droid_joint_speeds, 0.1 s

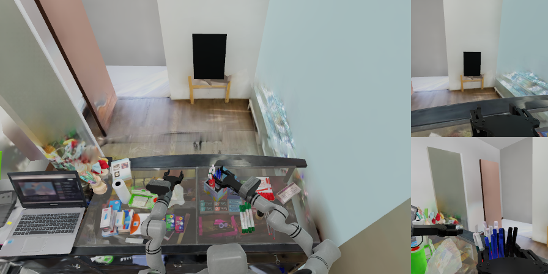R joints 30 92 -108 -107 -136 -25 193, 492 -1 177, 70 70 -15, 70 -71 -6, 52. L joints -22 -122 68 122 157 69 -174, 524 224 153, 94 -15 -29, -15 -99 2, 62. Camera -98 77 1091, 68 -1 -73, -1 -100 0

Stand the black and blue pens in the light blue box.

[-0.09, 0.19, -0.15, 0.26, 0.10, 0.27, -0.30, 0.82, 0.00, 0.00, 0.00, 0.00, 0.00, 0.00, 0.00, 0.00]
